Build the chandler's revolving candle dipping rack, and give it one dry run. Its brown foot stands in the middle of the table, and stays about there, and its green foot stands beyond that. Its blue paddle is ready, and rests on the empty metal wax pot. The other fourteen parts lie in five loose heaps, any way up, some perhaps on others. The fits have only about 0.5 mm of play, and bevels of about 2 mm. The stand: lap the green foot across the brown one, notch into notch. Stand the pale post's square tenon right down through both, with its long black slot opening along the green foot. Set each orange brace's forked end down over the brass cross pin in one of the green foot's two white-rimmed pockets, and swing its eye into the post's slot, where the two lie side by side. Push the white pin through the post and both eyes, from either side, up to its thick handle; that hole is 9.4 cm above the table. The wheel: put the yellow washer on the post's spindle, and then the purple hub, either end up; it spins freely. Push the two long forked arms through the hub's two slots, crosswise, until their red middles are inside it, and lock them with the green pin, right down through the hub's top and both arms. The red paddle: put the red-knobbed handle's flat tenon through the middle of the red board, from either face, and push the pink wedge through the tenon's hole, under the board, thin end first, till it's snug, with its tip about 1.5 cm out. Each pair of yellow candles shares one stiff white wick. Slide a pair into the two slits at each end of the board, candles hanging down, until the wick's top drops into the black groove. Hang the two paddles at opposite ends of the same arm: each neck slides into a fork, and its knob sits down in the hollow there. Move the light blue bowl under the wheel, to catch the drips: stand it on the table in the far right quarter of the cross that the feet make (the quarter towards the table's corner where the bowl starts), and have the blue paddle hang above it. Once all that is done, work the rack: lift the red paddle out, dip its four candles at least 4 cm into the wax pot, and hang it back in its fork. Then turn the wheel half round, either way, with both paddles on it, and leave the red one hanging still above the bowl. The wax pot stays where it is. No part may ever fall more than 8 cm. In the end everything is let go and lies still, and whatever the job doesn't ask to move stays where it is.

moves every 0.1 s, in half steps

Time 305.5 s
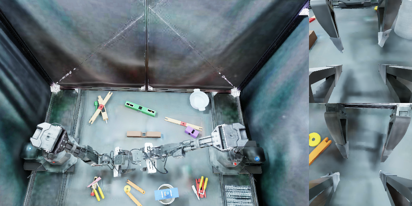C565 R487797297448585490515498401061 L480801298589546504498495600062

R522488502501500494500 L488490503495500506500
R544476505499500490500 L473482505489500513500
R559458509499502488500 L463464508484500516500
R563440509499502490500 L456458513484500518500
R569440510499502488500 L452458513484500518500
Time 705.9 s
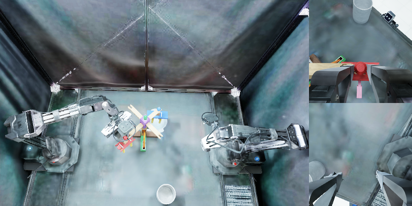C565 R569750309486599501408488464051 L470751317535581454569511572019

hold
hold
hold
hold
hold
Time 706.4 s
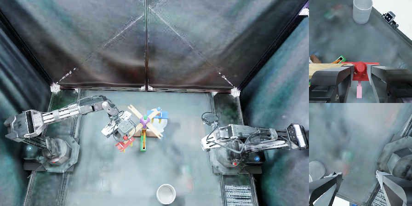C565 R569750309486599501408488464051 L470751317536581454569510572019

hold
hold
hold
hold
hold
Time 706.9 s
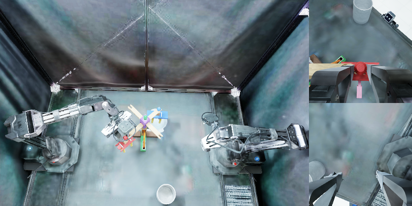C565 R569750309486599501408488464051 L470751317536581454569510572019

hold
hold
hold
hold
hold
hold
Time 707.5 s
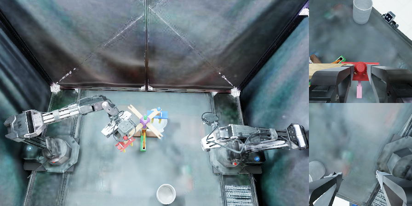C565 R569750309486599501408488464051 L470751317536581454569511572019

hold
hold
hold
hold
hold
hold
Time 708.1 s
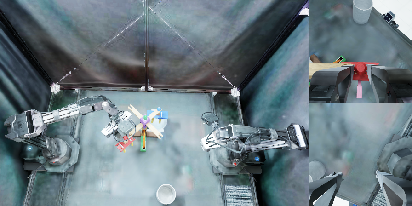C565 R569750309486599501408488464051 L470751317536581454569511572019

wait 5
L502500502
L505500507
L507502509
L509504509
L511504509
L511502509
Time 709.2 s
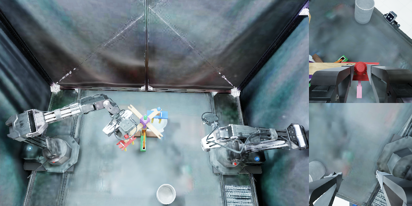C565 R569750309486599501408488464051 L471751319536581454569510572019

L513502510
L513500510
L513502510
L513502511
L511504511
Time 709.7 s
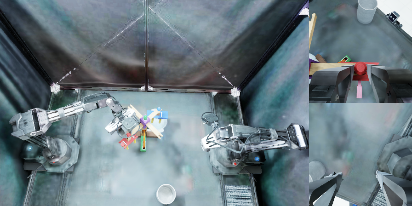C565 R569750309486599501408488464051 L474751321536581454569510572019

L511502511
L508506505
L502512500
L500516498500500502490
L496522496
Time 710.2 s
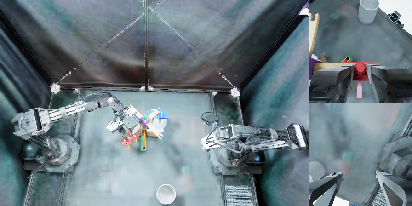C565 R569750309486599501408488464051 L475752322536581454569510572019

L494526495
L494524495
L498510496
L502502498
hold
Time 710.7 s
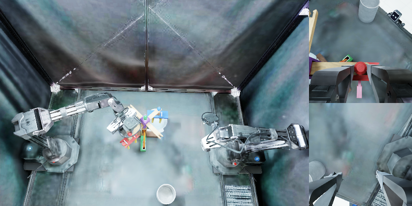C565 R569750309486599501408488464051 L475754322535582454569511572019

hold
hold
hold
hold
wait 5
L500500500500500498529
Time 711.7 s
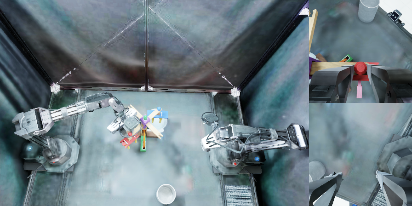C565 R569750309486599501408488464051 L475754322535582454569511572022

L500500500500500498529
L500500500500500498523
L496500498500500500505
hold
hold
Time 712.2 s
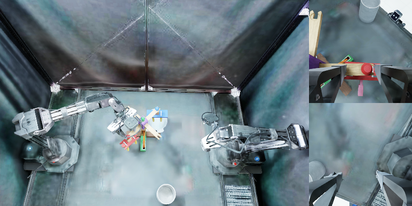C565 R569750309486599501408488464051 L475754323535582454568511572046

hold
hold
hold
hold
hold
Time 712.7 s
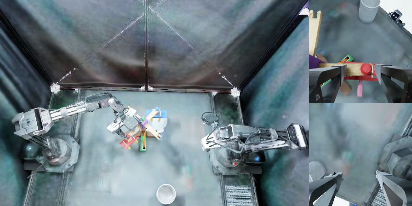C565 R569750309486599501408487464051 L475754322535582454568511572046

hold
hold
hold
hold
hold
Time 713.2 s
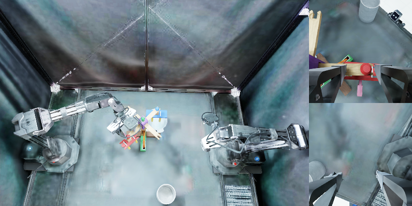C565 R569750309486599501408487464051 L475754322536582454568510572046

hold
hold
hold
hold
hold
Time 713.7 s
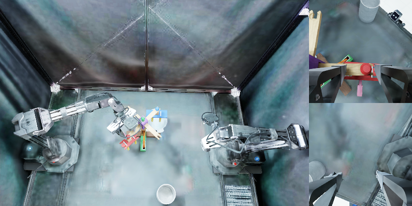C565 R569750309486599501408487464051 L475754322536582454568510572046

hold
hold
hold
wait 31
L497490508
L492480513
